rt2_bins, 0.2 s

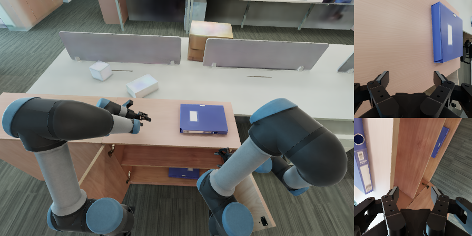R 324 -253 861, 41 46 -79, -80 -23 -55, 58. L 537 193 901, 15 -71 -69, -7 -70 71, 79. Camera -102 -4 1757, 63 0 -78, 3 -100 3

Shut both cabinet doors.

0 123 98 131 128 127 132 145 106 168 127 126 128 125 81
